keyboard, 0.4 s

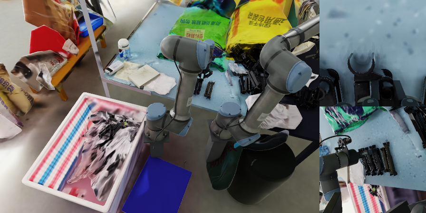R 774 755 980, -65 66 37, 52 74 -42, 88. L 311 1162 1171, 0 100 -1, 96 0 -29, 16. Camera 1968, 0 79 62, 100 0 0

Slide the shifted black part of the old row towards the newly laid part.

L> d4 s1 e1 x16
